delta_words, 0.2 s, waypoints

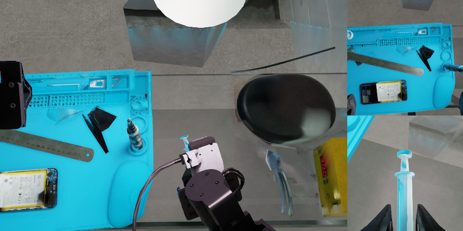R 41 686 145, -25 68 69, 94 -1 34, 25. L -224 399 173, 1 89 45, 100 -2 2, 98. Camera 700, 0 94 34, 100 0 0

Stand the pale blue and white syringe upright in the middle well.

R left 1 up 1 away 2 tipaway 0 close 1 L right 0
